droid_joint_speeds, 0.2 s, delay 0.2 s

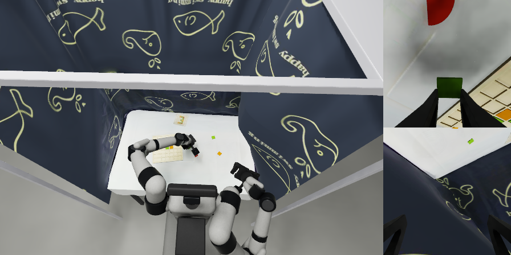R joints -161 162 -125 -141 -47 -69 -69, 195 -261 319, 75 -2 -66, 33 88 35, 89. L joints -61 29 -83 -88 -29 8 -58, 455 44 47, 15 0 -99, -61 79 -10, 24. Camera -189 -9 1337, 53 2 -85, 3 -100 -1

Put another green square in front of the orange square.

[0.00, 0.00, 0.00, 0.00, 0.00, 0.00, 0.00, 0.01, -0.12, 0.30, -0.16, -0.03, -0.41, -0.59, 0.46, 0.80]
